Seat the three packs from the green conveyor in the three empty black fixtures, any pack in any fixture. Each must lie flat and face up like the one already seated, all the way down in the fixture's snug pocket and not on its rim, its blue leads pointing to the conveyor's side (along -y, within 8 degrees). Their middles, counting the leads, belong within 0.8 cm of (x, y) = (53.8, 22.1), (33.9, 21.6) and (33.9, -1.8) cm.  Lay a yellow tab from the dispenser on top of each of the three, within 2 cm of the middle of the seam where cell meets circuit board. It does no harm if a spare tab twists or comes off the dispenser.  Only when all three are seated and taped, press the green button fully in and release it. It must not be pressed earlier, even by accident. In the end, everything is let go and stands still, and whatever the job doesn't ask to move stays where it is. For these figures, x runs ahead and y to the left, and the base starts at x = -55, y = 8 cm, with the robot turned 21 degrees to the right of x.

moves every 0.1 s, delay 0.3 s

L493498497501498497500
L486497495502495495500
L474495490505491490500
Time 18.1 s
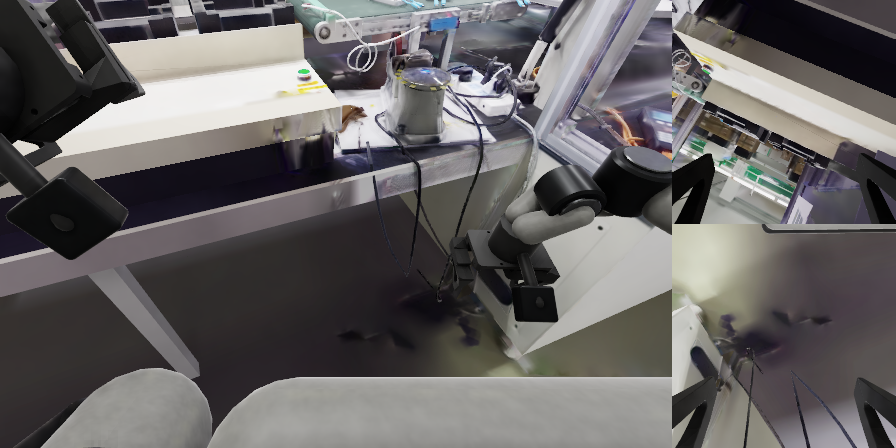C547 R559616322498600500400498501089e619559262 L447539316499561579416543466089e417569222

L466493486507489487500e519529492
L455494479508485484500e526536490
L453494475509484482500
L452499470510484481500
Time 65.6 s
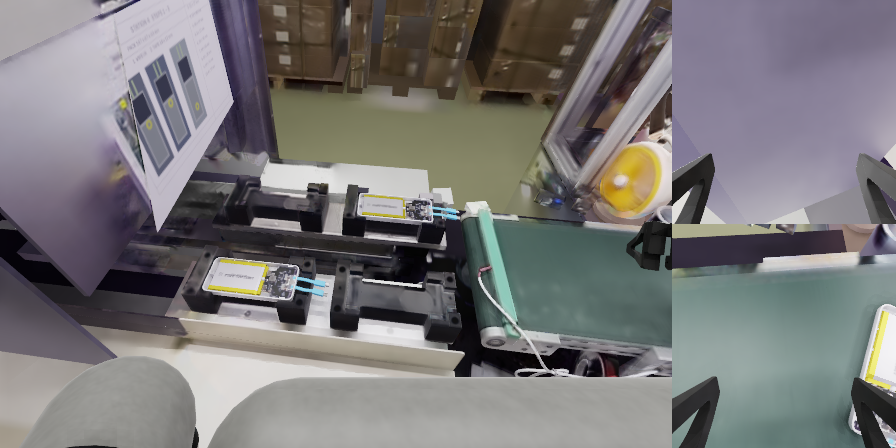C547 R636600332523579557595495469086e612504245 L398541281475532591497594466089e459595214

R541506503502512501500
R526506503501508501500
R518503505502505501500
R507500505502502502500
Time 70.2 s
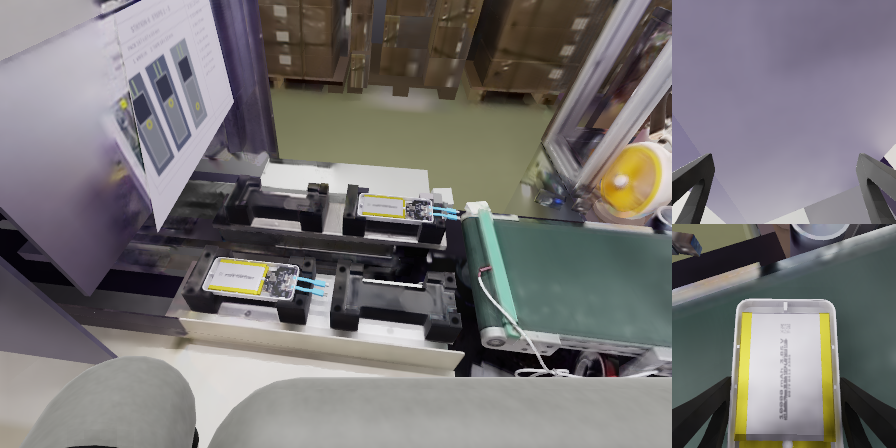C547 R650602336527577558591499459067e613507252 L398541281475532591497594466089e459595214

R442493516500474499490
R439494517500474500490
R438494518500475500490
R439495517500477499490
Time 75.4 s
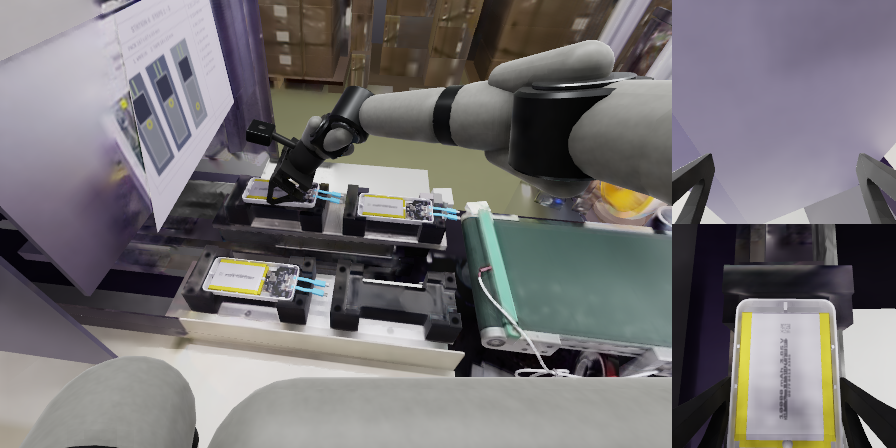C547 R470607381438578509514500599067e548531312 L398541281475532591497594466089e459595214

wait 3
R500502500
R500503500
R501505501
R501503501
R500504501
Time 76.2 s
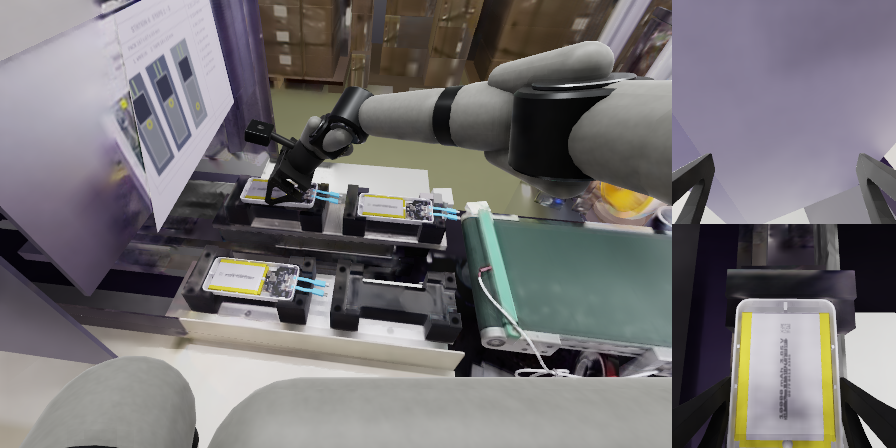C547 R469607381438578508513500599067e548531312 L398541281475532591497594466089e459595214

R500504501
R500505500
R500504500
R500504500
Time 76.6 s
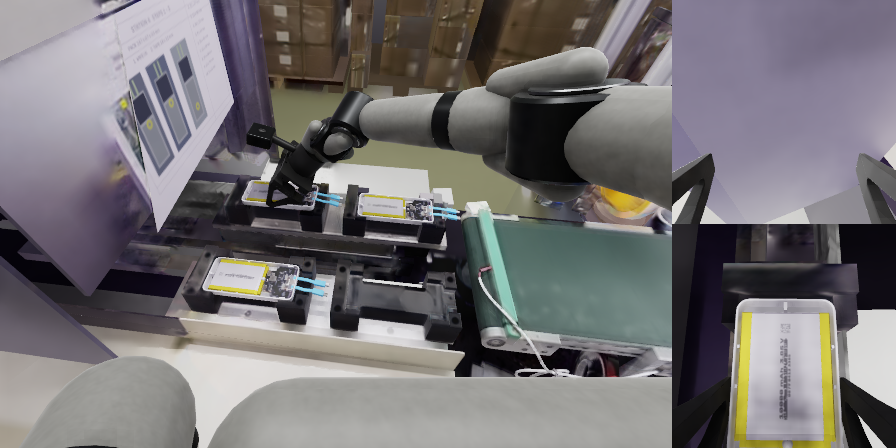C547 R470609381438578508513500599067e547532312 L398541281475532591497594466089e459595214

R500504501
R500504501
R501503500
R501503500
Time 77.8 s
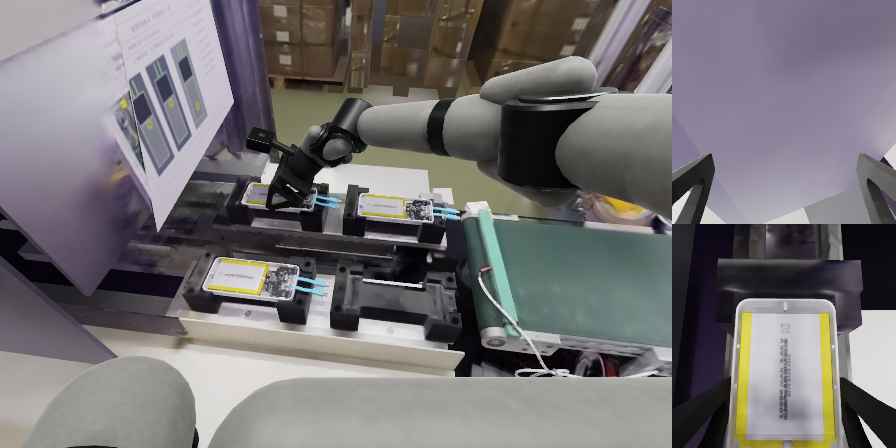C547 R469611381437577509513499599067e546533312 L398541281475532591497594466089e459595214

hold
R501500500500500500524
R501500500500500500524
R501500500500500500519
hold
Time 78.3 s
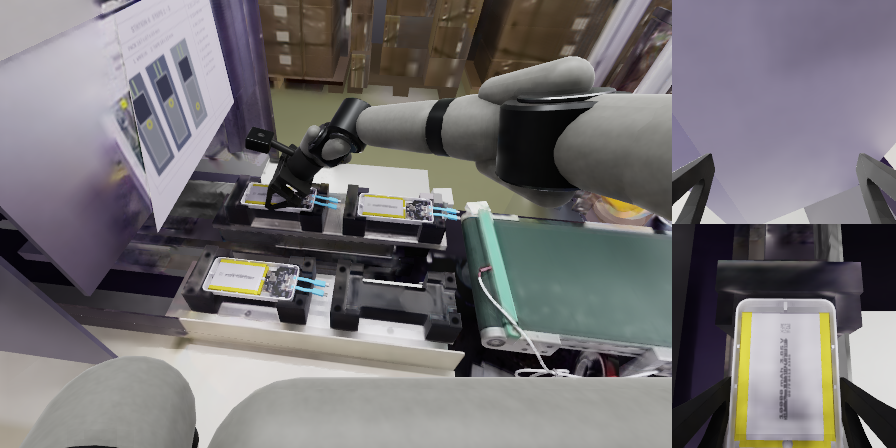C547 R469611381437578509513499599069e546533312 L398541281475532591497594466089e459595214

hold
hold
hold
R501489500
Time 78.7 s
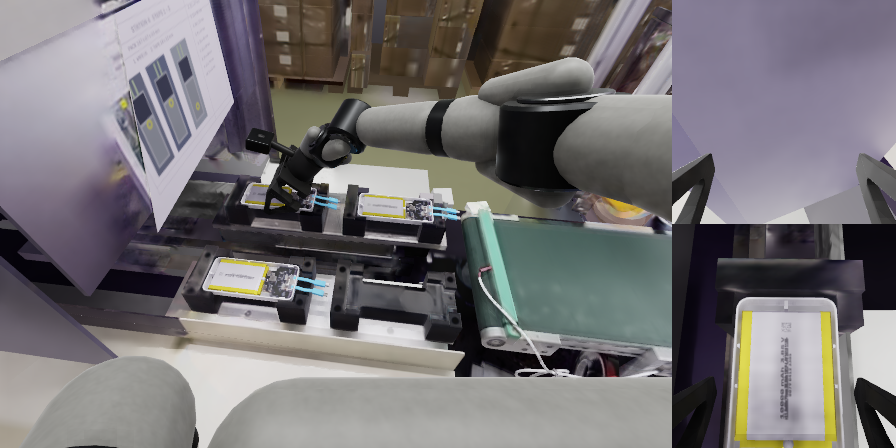C547 R469611381438578509513499599089e547533312 L398541281475532591497594466089e459595214

R502480499
R509470499500501501500
R516466499500503500500
R533477497501507499500
R544487494502509499500
R558497490501512499500
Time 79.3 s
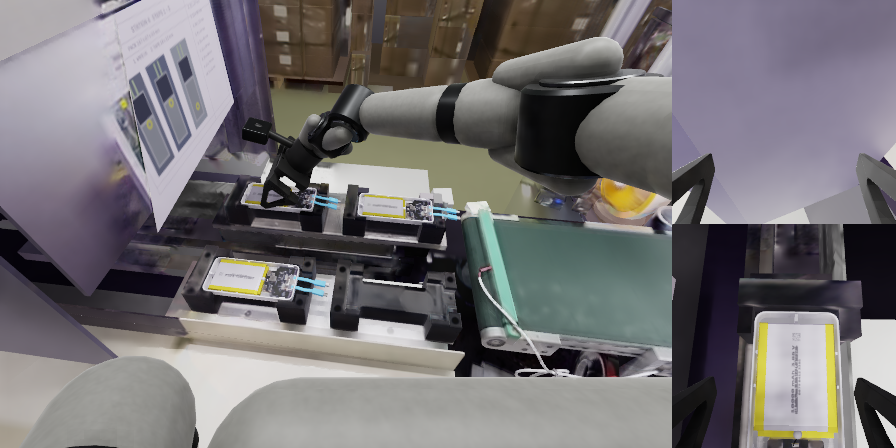C547 R469604379436577507512501599089e551529312 L398541281475532591497594466089e459595214

R566500489500515499500
R569498488500515500500
R568497487501515500500
R566496487501515500500
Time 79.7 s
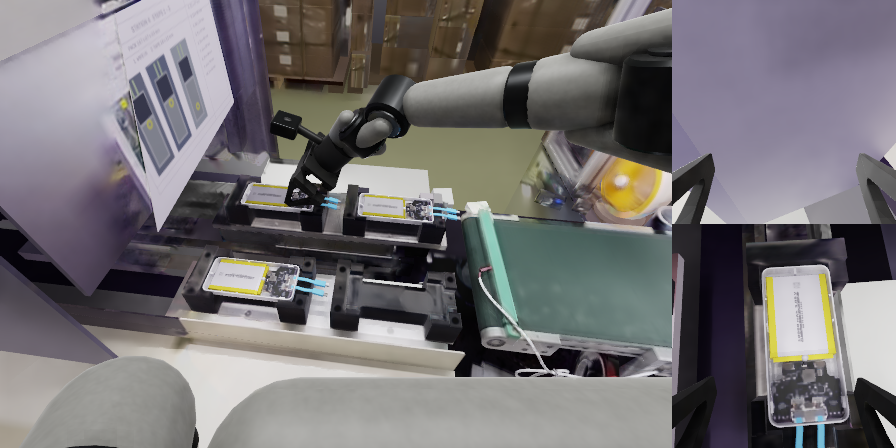C547 R485600374438577515523499597089e567522309 L398541281475532591497594466089e459595214

R565495486501514501500
R564494486502514501500e542488466
R566496486501515500500e539489463
R566498485501515500500
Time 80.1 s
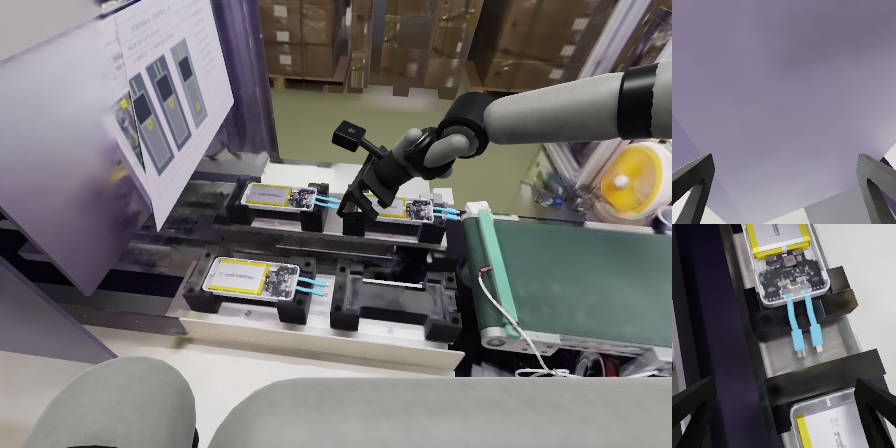C547 R510601367442577526541499591089e586516299 L398541281475532591497594466089e459595214

R566500483501515501500
R565497483501515501500
R565494486501515501500
R564494485501514500500
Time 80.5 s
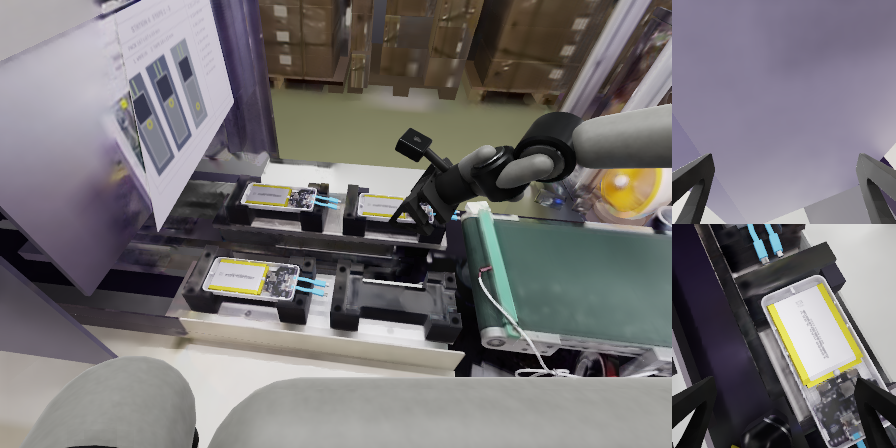C547 R535601361448577537557499582089e600512286 L398541281475532591497594466089e459595214

R564496483501514500500
R562495483501514501496
R562496482501514501500
R562496482501513501500
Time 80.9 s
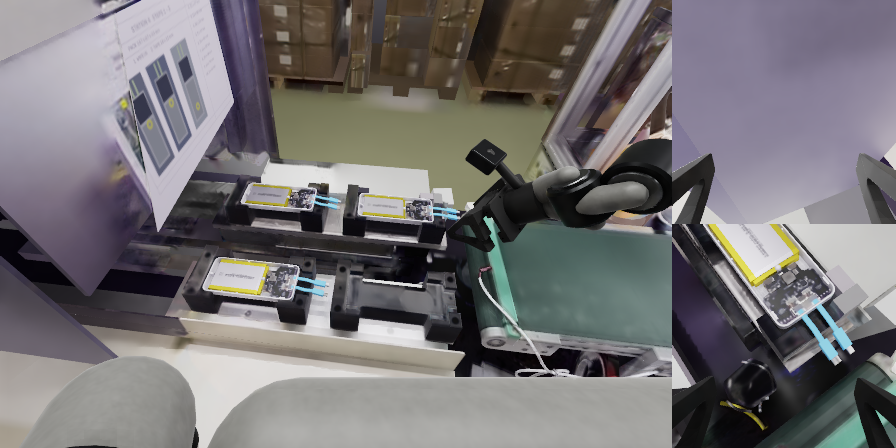C547 R560601354456577547571498570089e608508270 L398541281475532591497594466089e459595214

R562497482501513501500
R564496483501513500500
R564496482501514500500
R563497481501513500500
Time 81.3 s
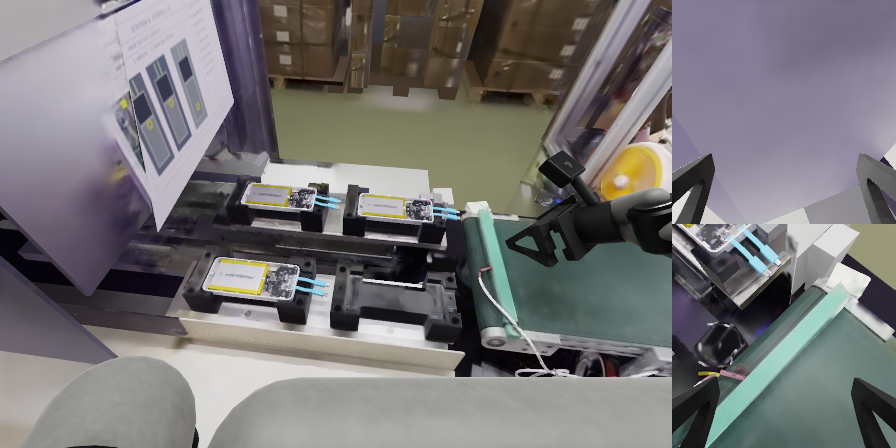C547 R587600346466576555584499554086e612505255 L398541281475532591497594466089e459595214

R562498481501513501500
R563498480501514501500
R562500479501514501500
R561500479501514501500
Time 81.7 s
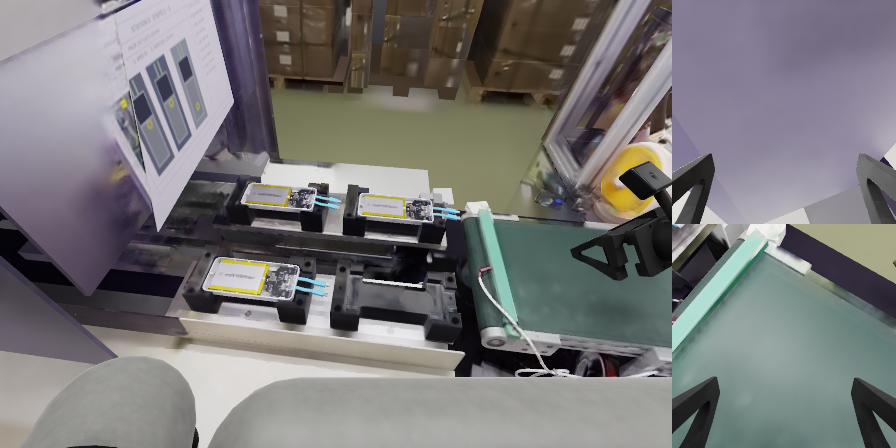C547 R609599340475576561591497541086e612504246 L398541281475532591497594466089e459595214

R561500479500514501500
R561499480500514501500
R562497482501513501500
R561497483502513501500
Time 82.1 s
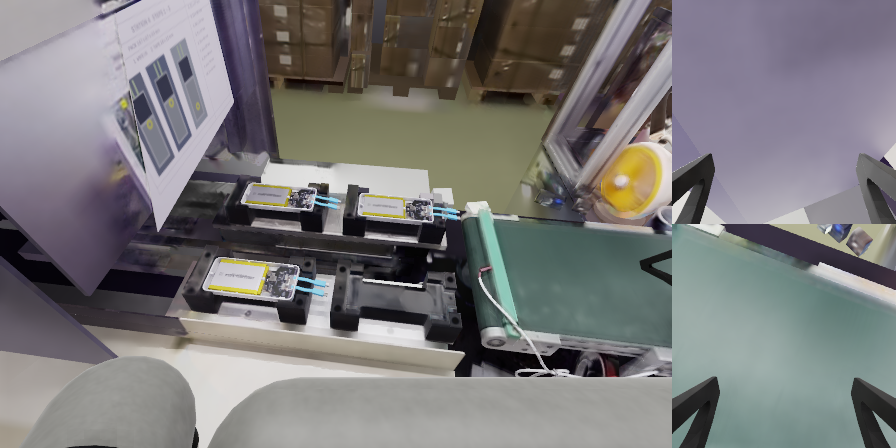C547 R634600332487575565597497523086e612504241 L398541281475532591497594466089e459595214

R560498482502513501500
R560499482501513501500
R560499483501513501500
R557502485501512501495
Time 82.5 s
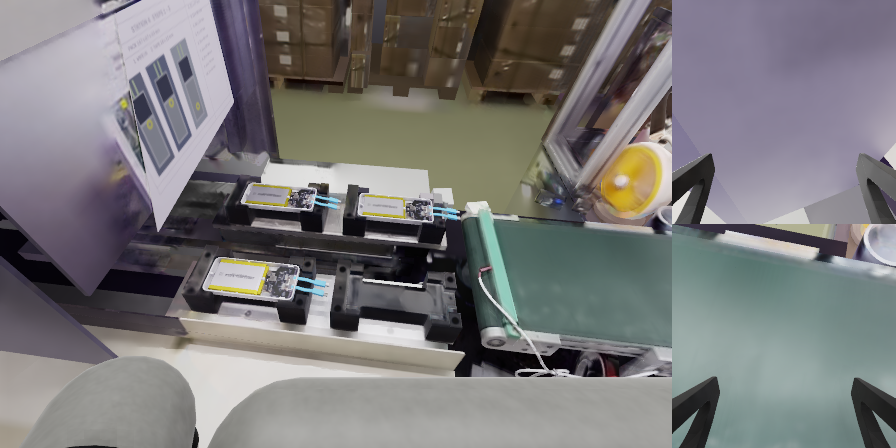C547 R659600324499575566600497504086e613506243 L398541281475532591497594466089e459595214

R555505485501512501495
R548507487501511501500
R540508489501509501500
R526508494500506501500
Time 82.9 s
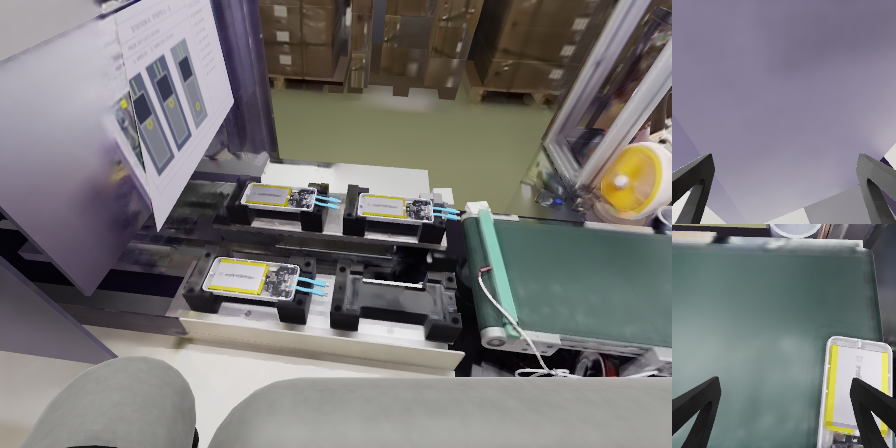C547 R684599315511574566599498485082e615510249 L398541281475532591497594466089e459595214

R517507496500504501500
R506504500
R501501502
R499499503
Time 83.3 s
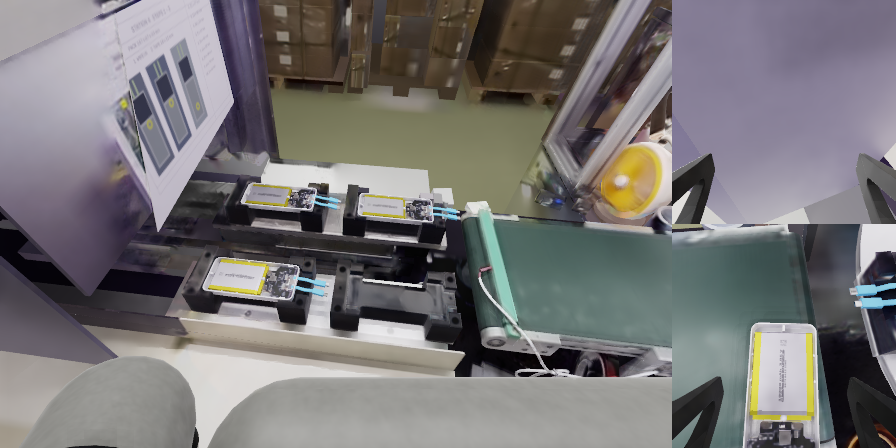C547 R699601311519574564597497474080e617517257 L398541281475532591497594466089e459595214

R499499503
R499498503
R499498503
R500498502
R500498502
hold
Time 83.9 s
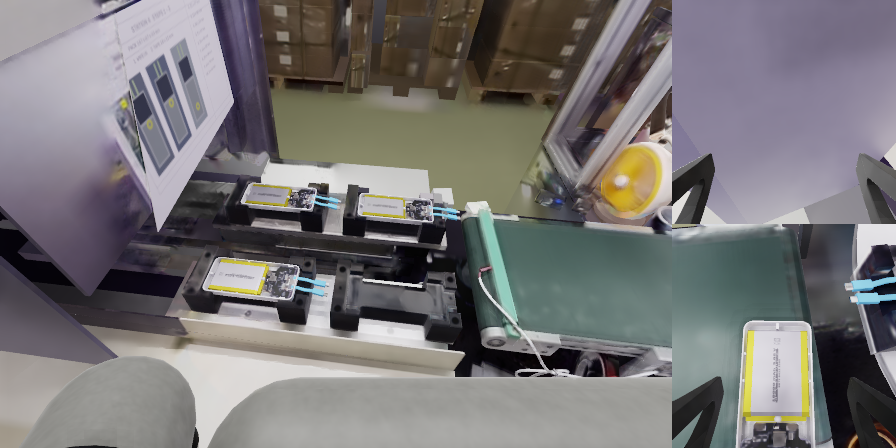C547 R700602310520574564596498473080e617519258 L398541281475532591497594466089e459595214

hold
hold
R498506500
R497514500
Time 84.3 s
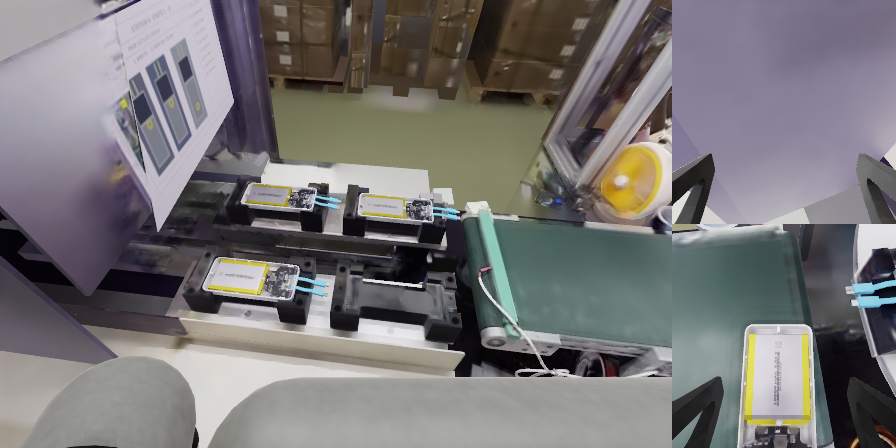C547 R700602311519574565596498473080e617519258 L398541281475532591497594466089e459595214

R496521500
R496524501
R499521501
R501519499
R502516500
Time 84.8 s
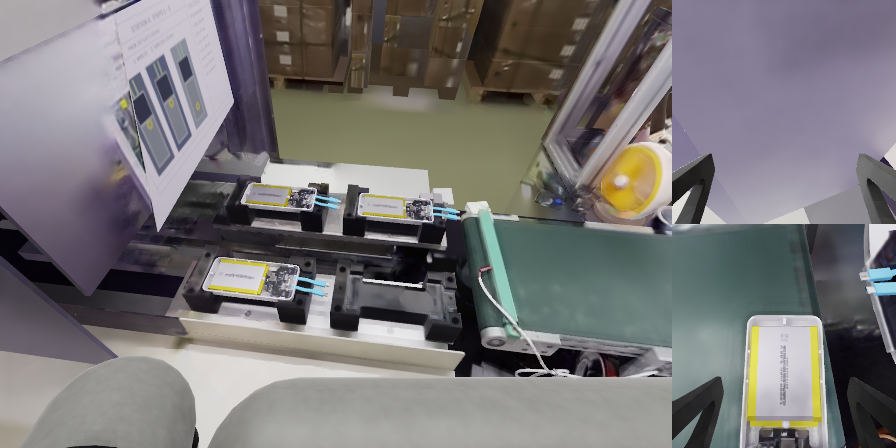C547 R698609311518574565596500474080e618523260 L398541281475532591497594466089e459595214

R502514499
R501507500
hold
R502498501
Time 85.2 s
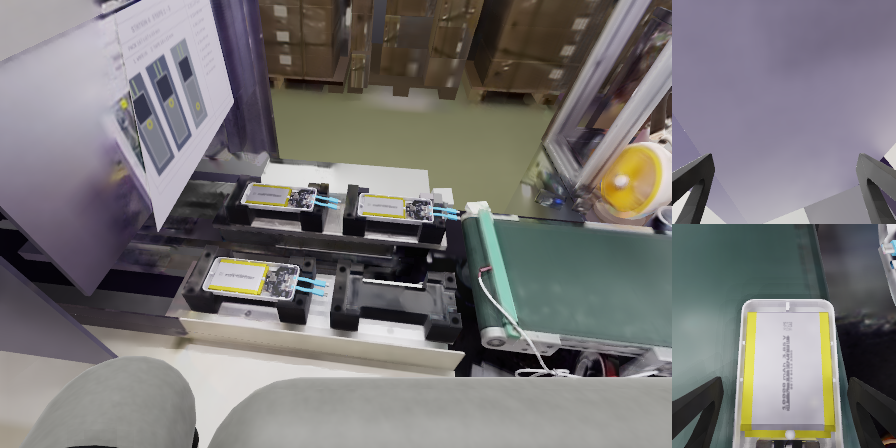C547 R698616311519574565596499473080e618528262 L398541281475532591497594466089e459595214

R502497501
R501498501
hold
hold
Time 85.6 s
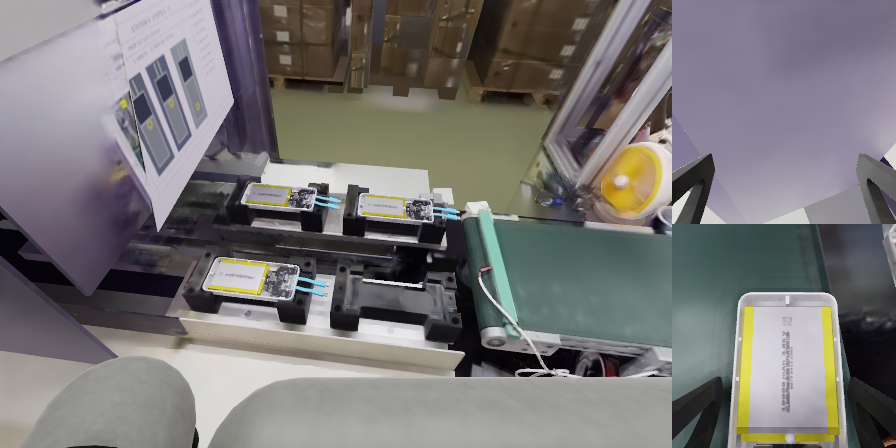C547 R699617311519574564596499473080e618529263 L398541281475532591497594466089e459595214

hold
R501499499501500500475
R500499499501500500475
R500499499500500500486
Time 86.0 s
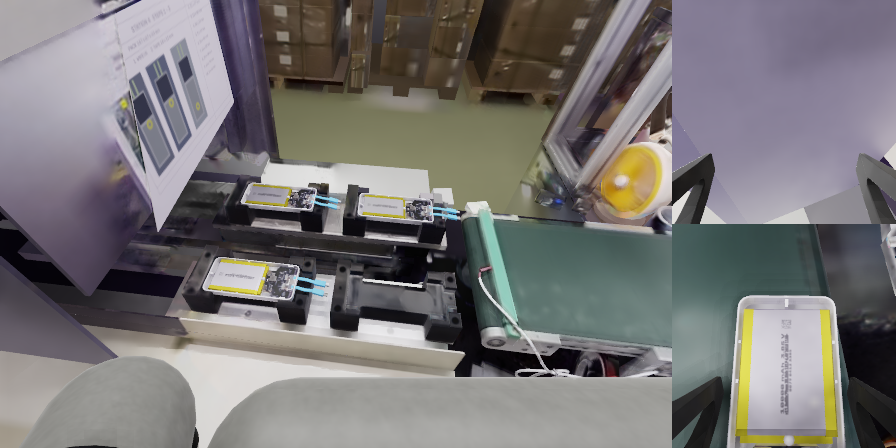C547 R699617311519574565596499473080e618529263 L398541281475532591497594466089e459595214

R499500500500500500489
R499500500500500500489
R499500500500500500489
hold
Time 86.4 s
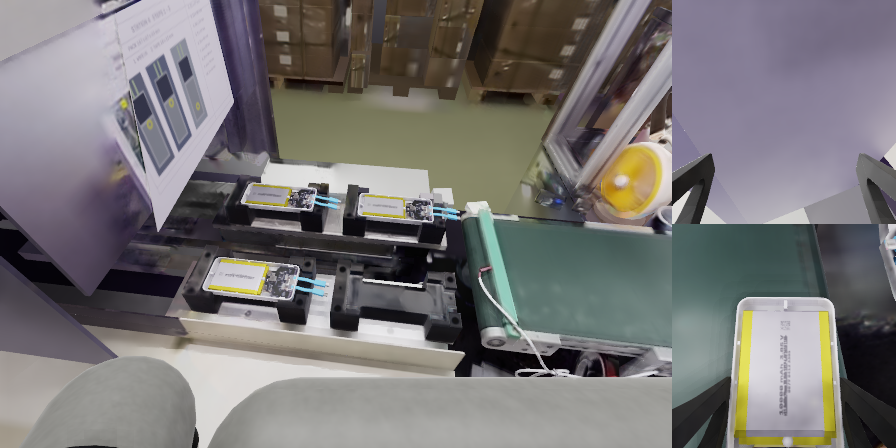C547 R699617311519573565596499473067e618529263 L398541281475532591497594466089e459595214

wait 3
R500490500
R500480500
R498466501500499500490
R501454498500499498490
R491456499501494498490
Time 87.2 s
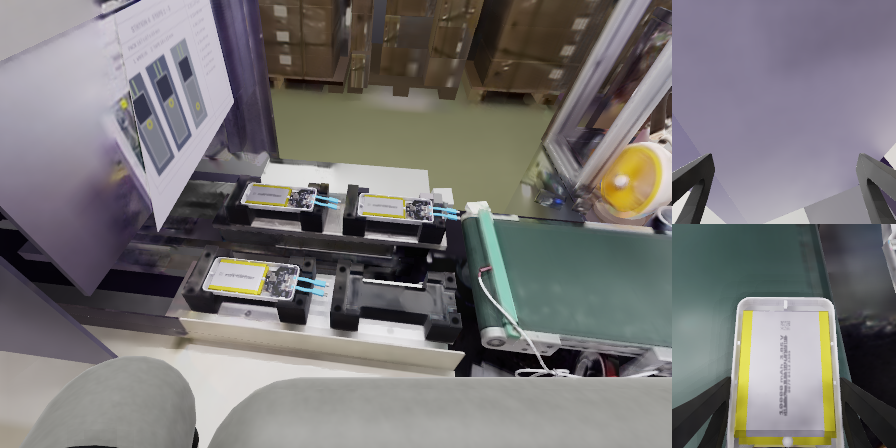C547 R697616312518573566596500474067e618527262 L398541281475532591497594466089e459595214

R479466500501489498490
R458482502500482499490
R447487506501478499490
R442488506502476499490
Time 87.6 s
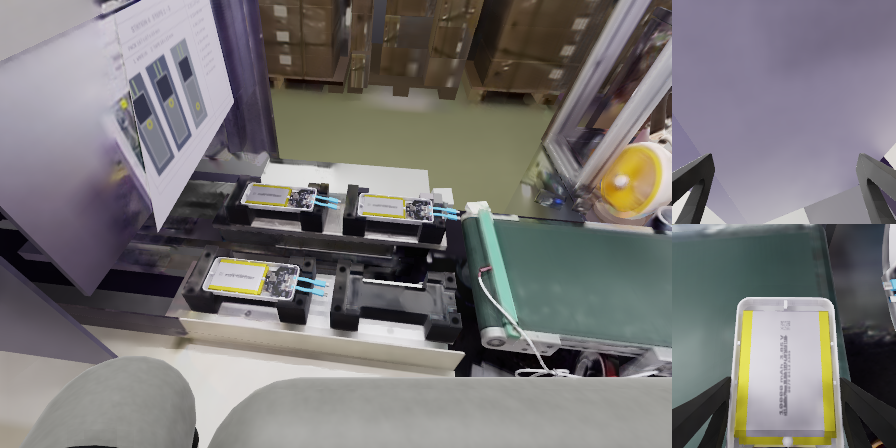C547 R691604312512574566598499482067e616516254 L398541281475532591497594466089e459595214

R443487505502476499490
R442488504501477500490
R440489505501477500490
R439490506501478500490
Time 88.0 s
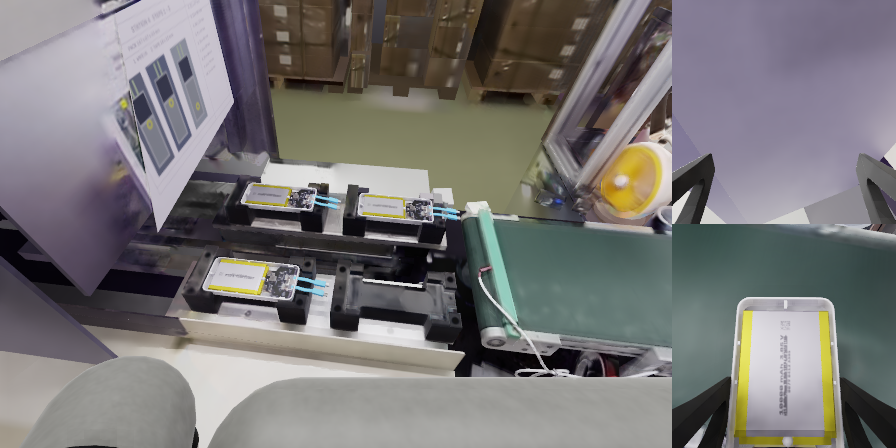C547 R670602313493575566599499511067e615509246 L398541281475532591497594466089e459595214

R440491505501479500490
R440492505501480500490
R441494503500481500490
R440495503500482499490
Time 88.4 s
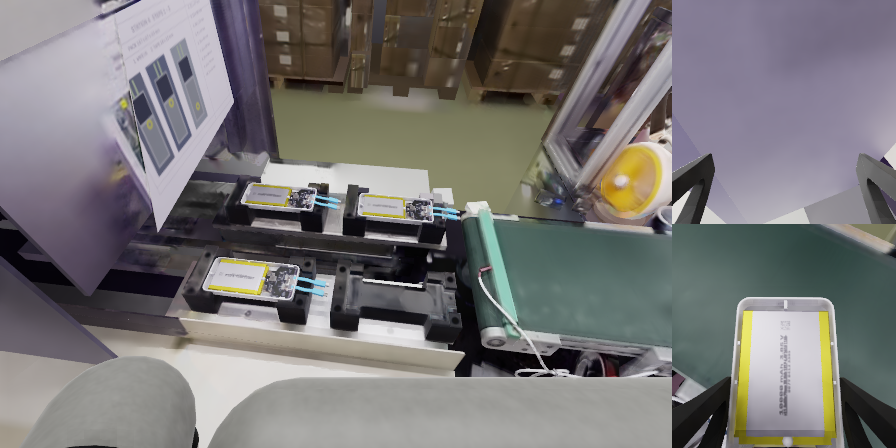C547 R641600316470574560589500545067e612505237 L398541281475532591497594466089e459595214

R441495504500483499490
R441495505500483499490
R442495506501484499490
R441497505501484499490
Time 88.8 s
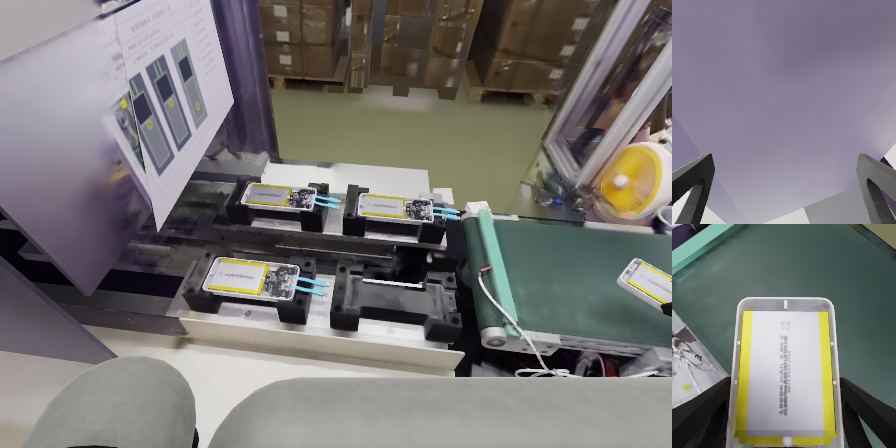C547 R619600317457574551576500565067e611503233 L398541281475532591497594466089e459595214

R439497505500483499490
R439497506500482499490
R439497506500482499490
R439498505500483499490
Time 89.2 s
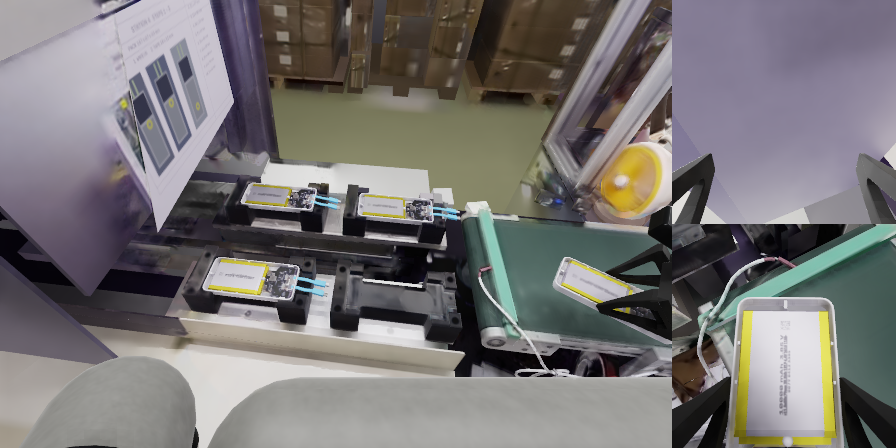C547 R594599318446574540560500580067e610503233 L398541281475532591497594466089e459595214

R438497505500483499490
R438498506501483499490
R438497507501482499490
R439501507501485499490
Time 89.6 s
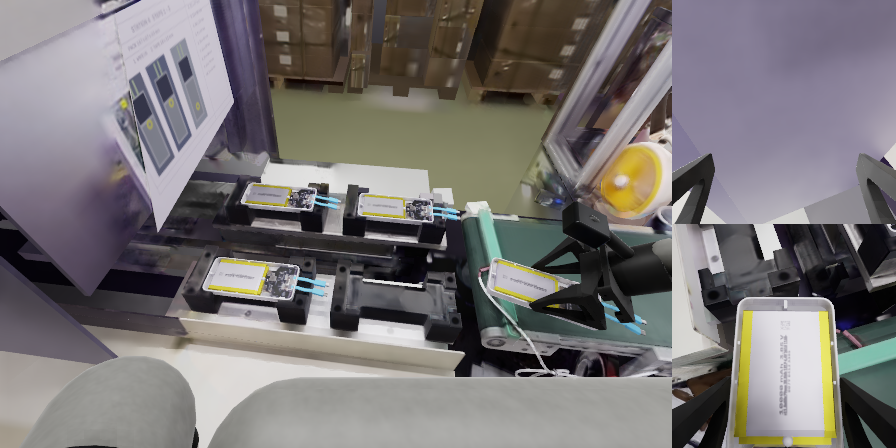C547 R569599319438575525539501592067e611504241 L398541281475532591497594466089e459595214

R439506505500488499490e499513546
R446509503500493500490e498516542
R454510502500495501490
R471511500
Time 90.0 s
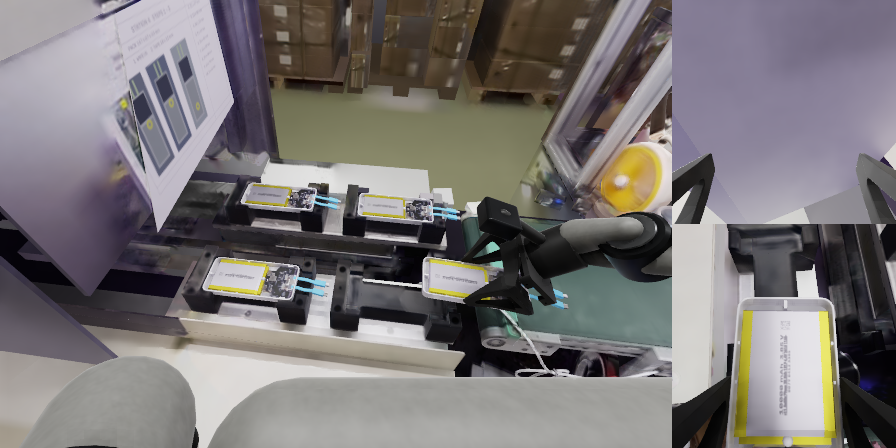C547 R545599322435575513519500598067e611505256 L398541281475532591497594466089e459595214

R480506503
R491501505
R498500504
R501499503
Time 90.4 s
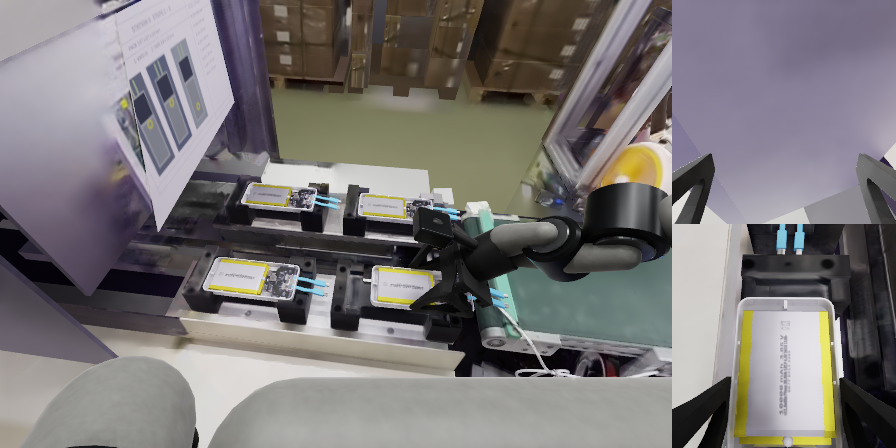C547 R529603322434575508512501599067e610510269 L398541281475532591497594466089e459595214

R501499504
R501498503
R501498502
hold
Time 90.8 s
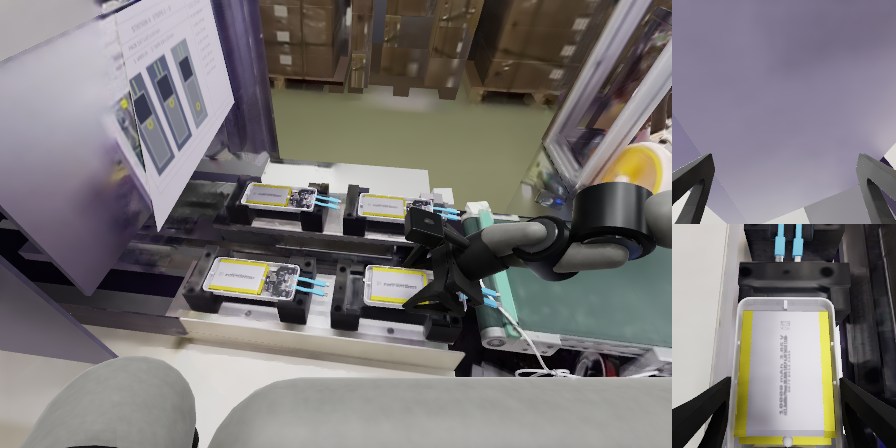C547 R527604322434575508513500599067e609511271 L398541281475532591497594466089e459595214

hold
R495501501
R490503502
R487505502
R488507500
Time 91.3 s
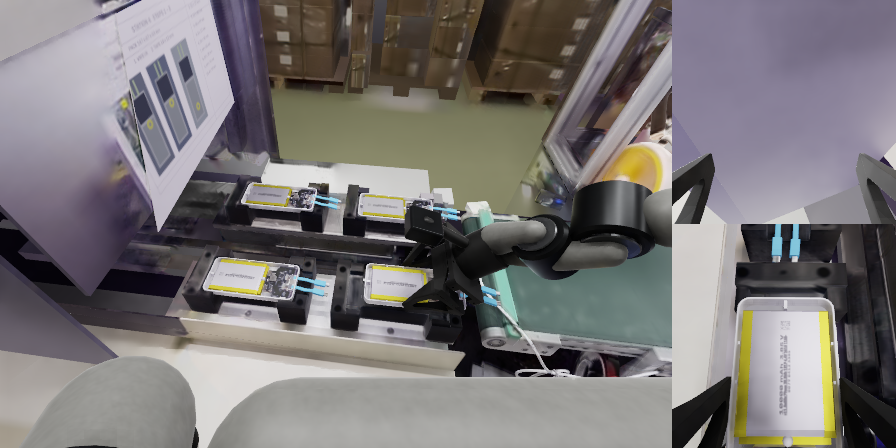C547 R527604323434575509513500599067e609511272 L398541281475532591497594466089e459595214

R494508501
R497507500
R499503500
hold
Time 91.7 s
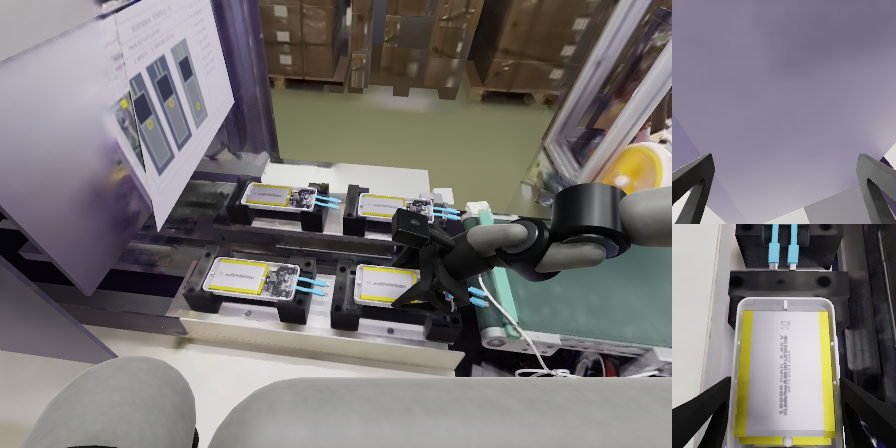C547 R524606323434575509513500599067e608514275 L398541281475532591497594466089e459595214

hold
hold
hold
R499501500
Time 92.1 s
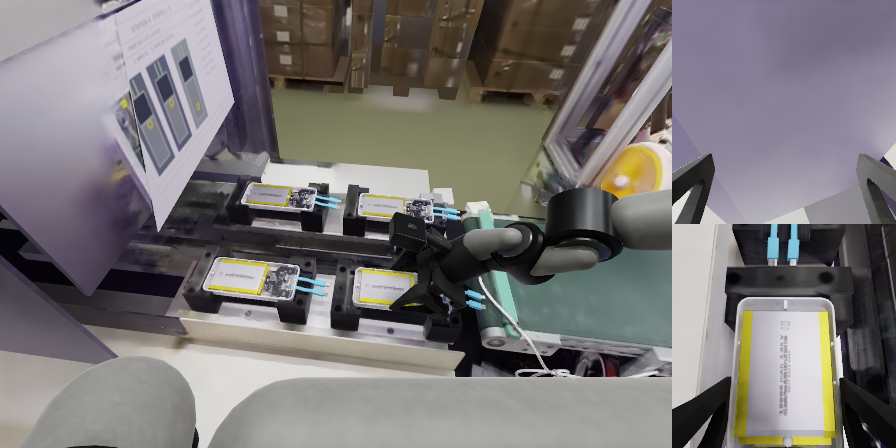C547 R523608324434575509514500599067e608515277 L398541281475532591497594466089e459595214

R499503500
R499504500
R499504500
R499504500
R499504499
R500503499
R500503499
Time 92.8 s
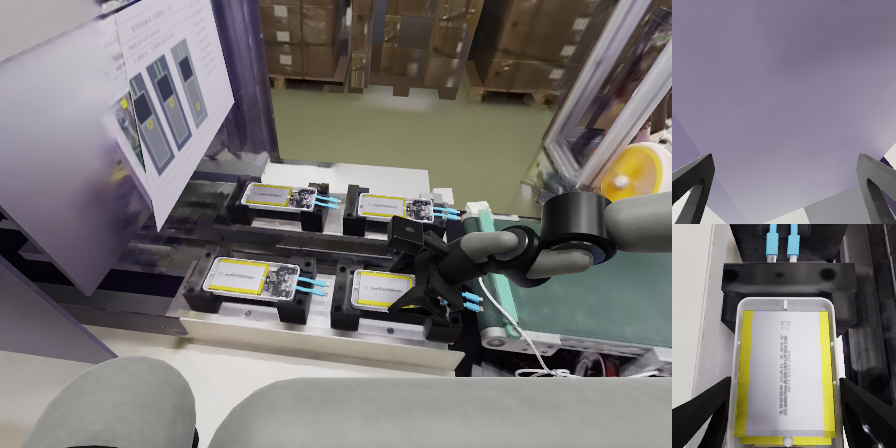C547 R523609324435575509514501599067e607516278 L398541281475532591497594466089e459595214

R500504499
R500505499
R500505499
R501504498
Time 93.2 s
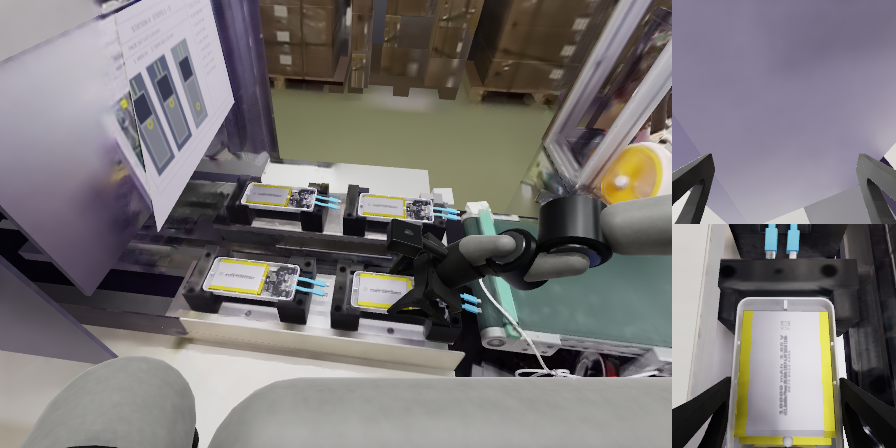C547 R523611324434575509514500599067e607517279 L398541281475532591497594466089e459595214

R500500500
hold
hold
hold
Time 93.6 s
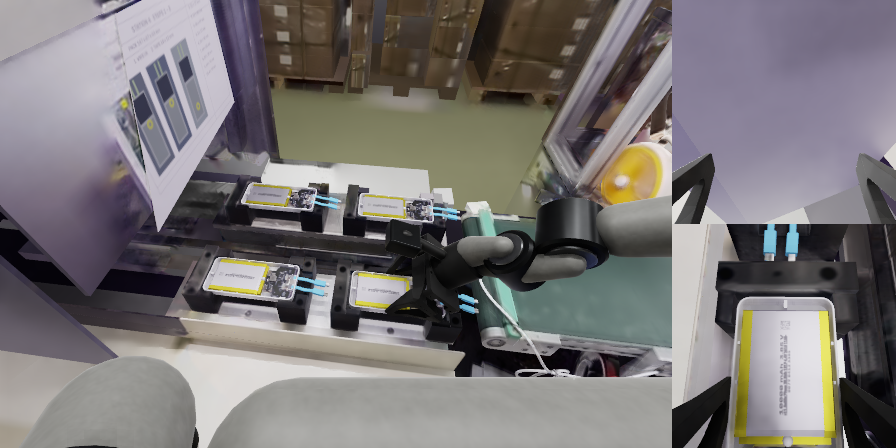C547 R522611324434574509513500599067e607517279 L398541281475532591497594466089e459595214

hold
hold
R501500500500500500524
R501500500500500500524
R501500499500500500519
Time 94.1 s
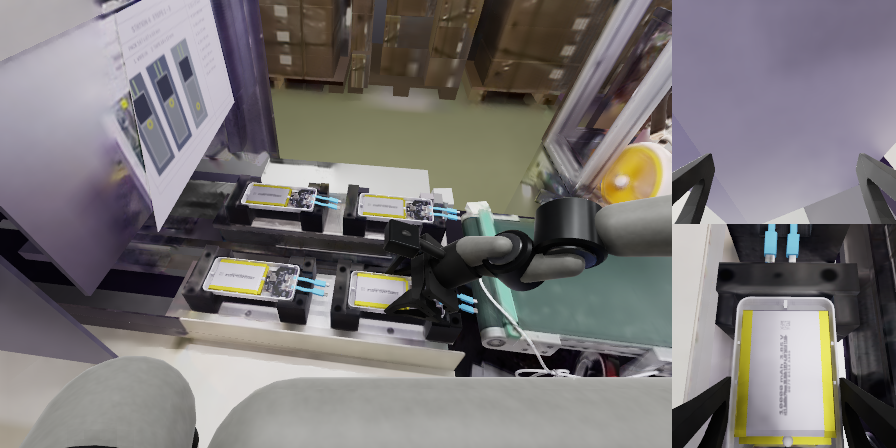C547 R522611324434574509513500599067e607518279 L398541281475532591497594466089e459595214

hold
hold
hold
hold
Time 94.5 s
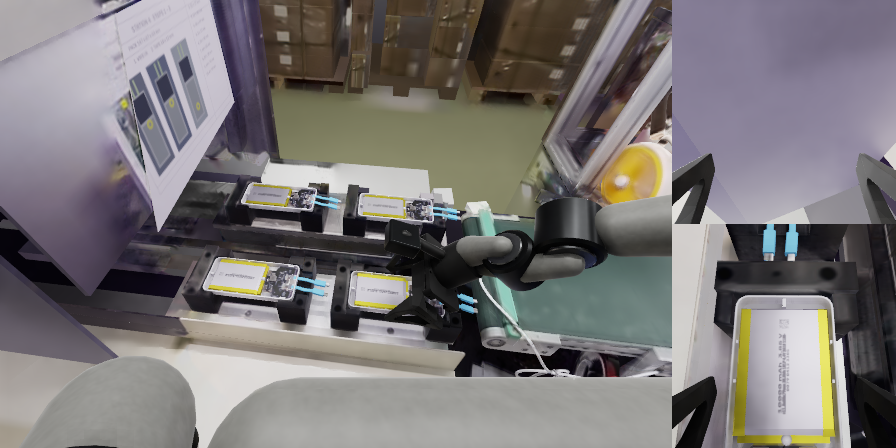C547 R522611324434574509513500599089e607517279 L398541281475532591497594466089e459595214

R500490499
R500481500
R505473497500498499500
R510470495500497499500
R522478485502492498500
R531489477503487496500
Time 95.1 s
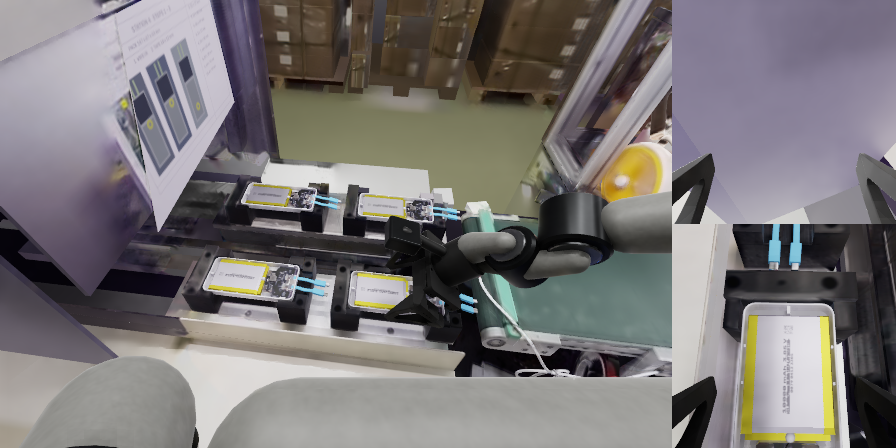C547 R522608323434574508512499599089e607515277 L398541281475532591497594466089e459595214

R543498466502482494500
R546497463503479494500
R549497460504478494500
R549500458504479493500
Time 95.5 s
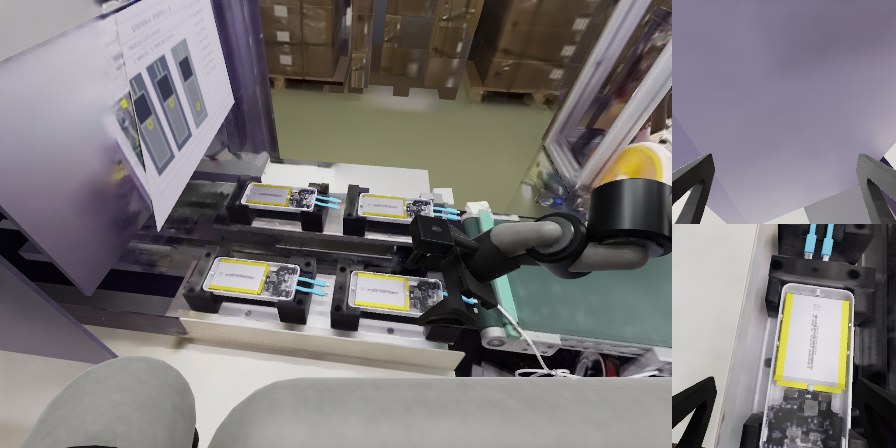C547 R531602316436577500497497600089e610508266 L398541281475532591497594466089e459595214

R547503456504479493491
R544505454504479494491
R540509451504479494483
R537512450504480493489
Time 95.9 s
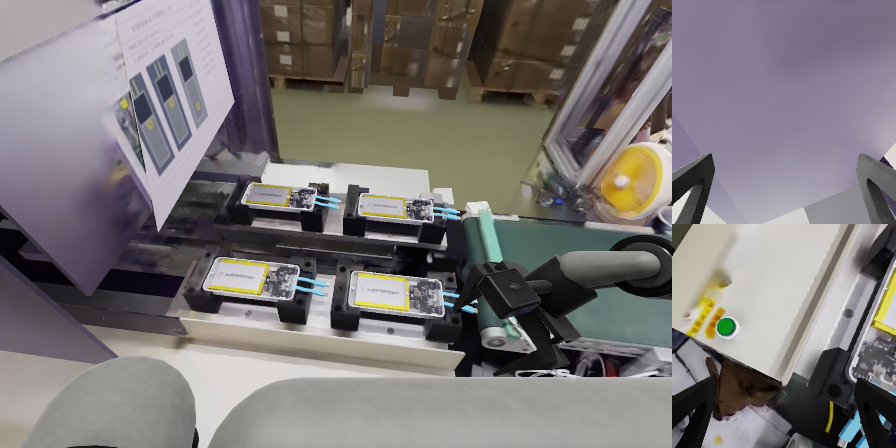C547 R549602299446583485465494593088e611504248 L398541281475532591497594466089e459595214

R532513448503480494480
R530514448503481494487
R530516447503481494478
R529516448504481494487
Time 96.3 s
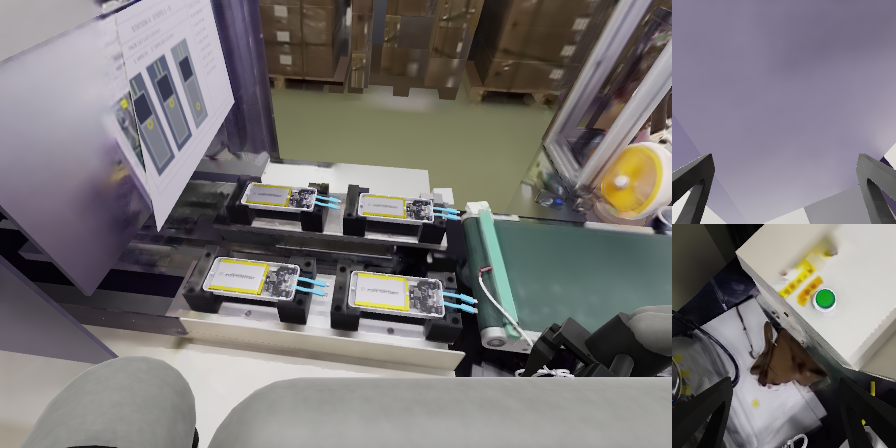C547 R564607278460588475438494578065e610503233 L398541281475532591497594466089e459595214

R527515450504481495479e488497472
R526515451504482496487e486494476
R520517450501486498487
R514519451499492499500
